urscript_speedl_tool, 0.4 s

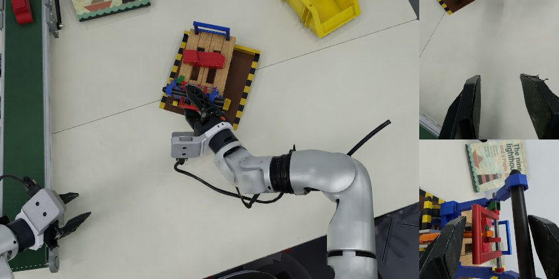R -40 802 367, -56 16 81, 10 -96 25, 57. L -230 808 163, 60 60 53, 62 6 -78, 35. Camera 947, 0 94 34, 100 0 0

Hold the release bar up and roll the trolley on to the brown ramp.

speedl(in_tool([-0.001, -0.002, -0.075, 0.00, 0.00, 0.00]), a=5) # right
rq_move(76) # right
speedl(in_tool([0.000, 0.000, 0.000, 0.00, 0.00, 0.00]), a=5) # left
rq_move(149) # left
